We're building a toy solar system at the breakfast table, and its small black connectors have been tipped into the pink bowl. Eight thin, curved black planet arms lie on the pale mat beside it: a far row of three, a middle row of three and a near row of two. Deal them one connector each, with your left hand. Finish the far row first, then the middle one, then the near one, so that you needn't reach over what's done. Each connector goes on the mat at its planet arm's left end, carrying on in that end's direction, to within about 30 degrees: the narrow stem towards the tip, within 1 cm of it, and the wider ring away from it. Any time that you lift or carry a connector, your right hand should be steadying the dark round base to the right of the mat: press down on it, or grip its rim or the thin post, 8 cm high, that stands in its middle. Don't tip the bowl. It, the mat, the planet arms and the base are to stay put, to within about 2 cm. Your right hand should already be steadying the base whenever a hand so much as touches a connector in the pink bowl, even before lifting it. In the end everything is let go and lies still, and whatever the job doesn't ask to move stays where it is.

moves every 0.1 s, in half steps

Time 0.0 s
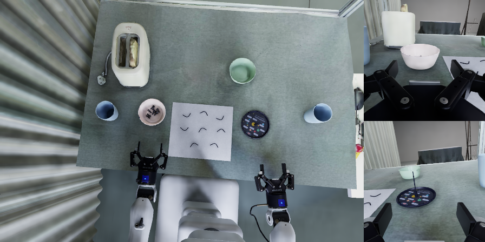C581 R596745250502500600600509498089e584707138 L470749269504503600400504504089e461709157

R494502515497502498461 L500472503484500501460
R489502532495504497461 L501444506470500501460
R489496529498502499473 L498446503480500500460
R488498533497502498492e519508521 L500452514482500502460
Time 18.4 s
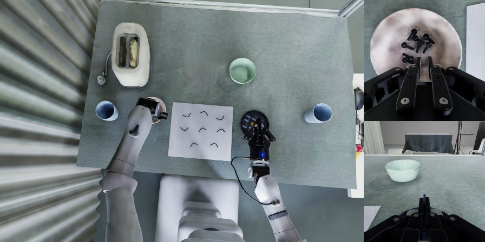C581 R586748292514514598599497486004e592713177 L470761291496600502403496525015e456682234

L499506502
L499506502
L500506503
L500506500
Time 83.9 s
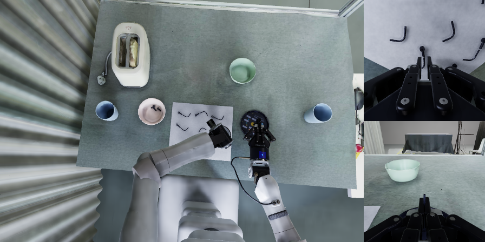C581 R586748292514514598599497486004e592713177 L539756280509599514556507417013e478678239

L427466529503530510500
L429474530503524507500
L429480528503522507500
L454486519502514504500
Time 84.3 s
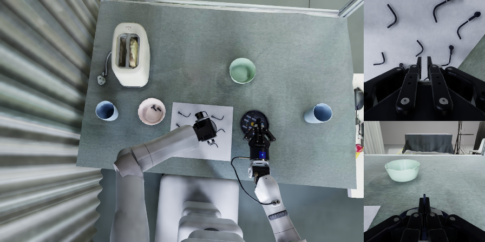C581 R586748292514514598599497486004e592713177 L526751285506599514539510409013e467672243

L454488519500514503500
L443488521499522504500
L427486529501522508500
L453488521502512504500
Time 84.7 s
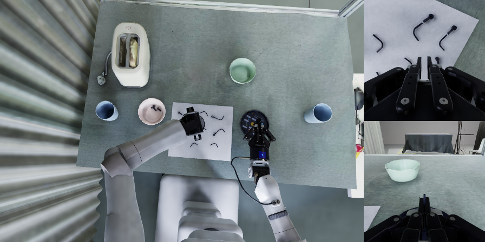C581 R586748292514514598599497486004e592713177 L515749288505599512526511404013e460667243

L453490521502514504500
L443490521501524506500
L429488528503522507500
L457492519502512504500
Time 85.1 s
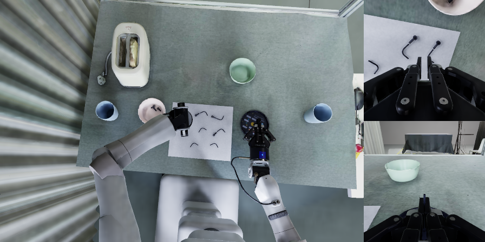C581 R586748292514514598599497486004e592713177 L505748291504599512511512401013e454664244

L456492517499516504500
L443492521500528507500
L444492524503520507500
L452492519501524506500
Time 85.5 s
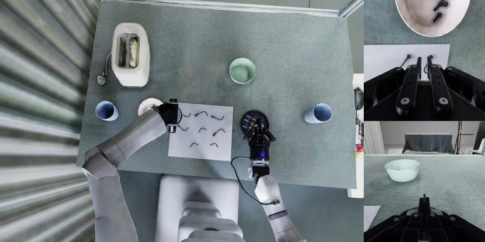C581 R586748292514514598599497486004e592713177 L495747294502599512493512401013e451660244

L446494520500534507500
L441492524500534510500
L447494519500534510500
L456494517499536509500
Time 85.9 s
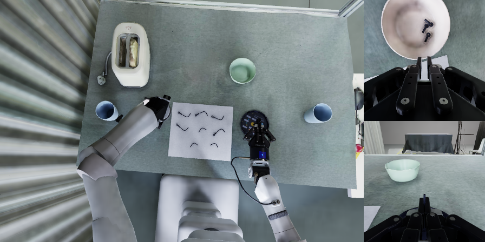C581 R586748292514514598599497486004e592713177 L484747296499599511465510407013e449657244

L460496515499536509500
L467496516500536507500e511468513
L472498512500538507500e515466513
L474494516502540511500
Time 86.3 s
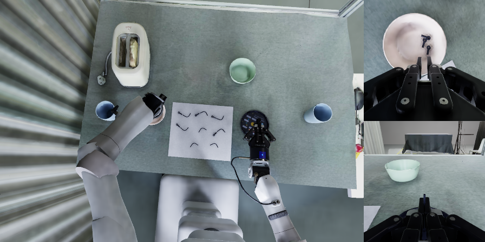C581 R586748292514514598599497486004e592713177 L477747297496599510440506420013e451652246

L479496512500538510500
L483498510499536509500
L483498510498538506500
L486498510498538506500
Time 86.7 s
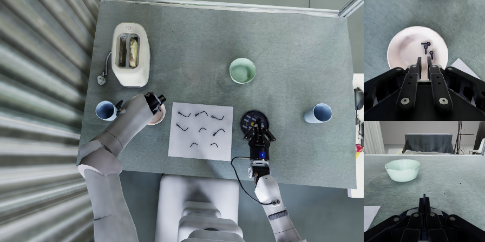C581 R586748292514514598599497486004e592713177 L473747298494599510420501441013e453649247

L484498508499538509500
L488500506499538509500
L488500506498538506500
L494500505499522504500
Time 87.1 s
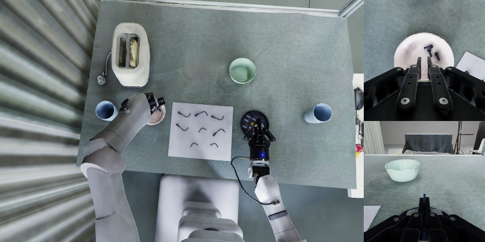C581 R586748292514514598599497486004e592713177 L469748298492599511407496464013e455648248

L494500505499516504500
L494502505498526503500
L491500506499524504500
L494502505499518504500
